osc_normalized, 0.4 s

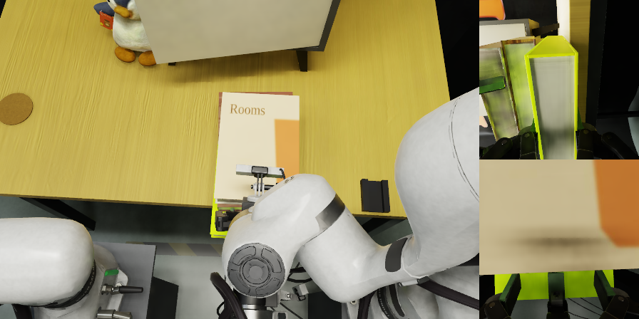R 141 -32 75, 40 -1 -91, 1 -100 2, 90. L 129 -30 21, 100 2 0, 0 0 -100, 41. Camera -38 -10 863, 35 2 -94, 6 -100 0

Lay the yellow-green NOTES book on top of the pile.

[0.007, -0.005, -0.060, 0.000, 0.000, 0.000, -1.00, 0.000, 0.000, 0.000, 0.000, 0.000, 0.000, 0.98]
